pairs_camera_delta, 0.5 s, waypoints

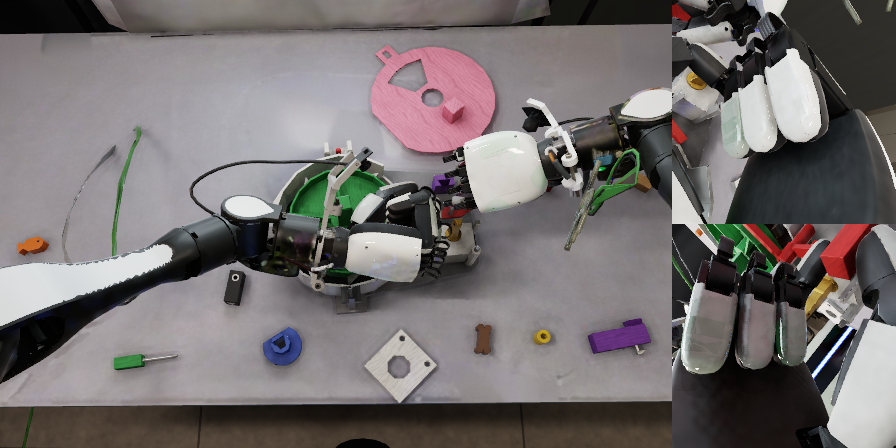R 202 -40 850, -8 49 87, 99 -3 11, 17, tips 33 90 71, 37 50 76, 25 72 2, 41 69 -11, 56 66 -23. L 113 -33 790, 47 -29 83, 83 47 -31, 14, tips 29 -93 71, 31 -57 77, 11 -76 7, 25 -76 -5, 41 -76 -18. Camera 856, -3 -33 -94

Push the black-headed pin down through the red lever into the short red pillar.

R: position x=+0 y=+0 z=+0 grip=-17 thumb thumb_x=+0 thumb_y=+0 thumb_z=+0 index index_x=+0 index_y=+0 index_z=+0 | L: position x=+1 y=+7 z=+16 rotation rx=-0.1 ry=+0.0 rz=+0.1 grip=-14 thumb thumb_x=+0 thumb_y=+0 thumb_z=+0 index index_x=+0 index_y=+0 index_z=+0
